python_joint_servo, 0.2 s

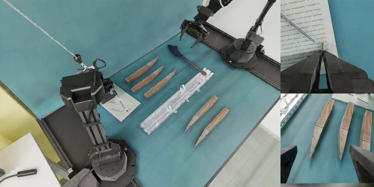R joints -71 1 48 82 73 -150, 200 -192 150, -22 92 -31, 93 29 21, 65. L joints 63 9 34 0 49 156, 284 320 21, -3 2 -100, 5 100 1, 0. Camera -211 496 792, 42 -37 -83, -66 -75 0
right.servo_j([-1.239, 0.020, 0.844, 1.438, 1.271, -2.621])
right.gripper.move(0.065)
left.servo_j([1.102, 0.159, 0.595, -0.001, 0.854, 2.725])
left.gripper.move(0.000)

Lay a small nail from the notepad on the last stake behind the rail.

right.gripper.move(0.066)
left.servo_j([1.101, 0.080, 0.556, -0.001, 0.950, 2.722])
